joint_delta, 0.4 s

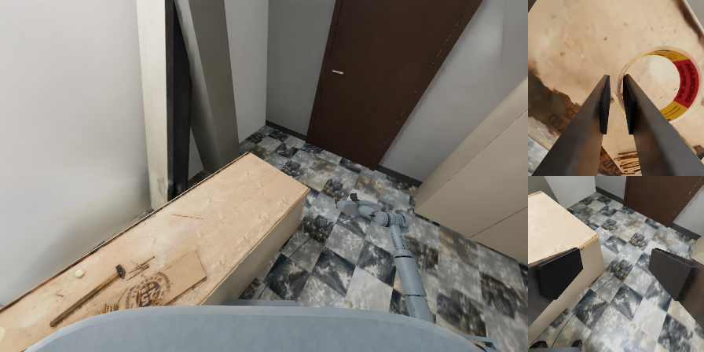R joints 114 -76 -87 -79 16 51 -8, 635 -432 252, 74 -4 -67, -1 -100 5, 88. L joints -63 -59 44 -77 -34 68 -53, 33 961 154, -4 24 -97, 99 12 -1, 15. Base. Camera 72 0 1016, 69 0 -72, 1 -100 1

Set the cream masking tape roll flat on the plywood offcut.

R500500500500500500500499 L529463483416511538478485 B500500501
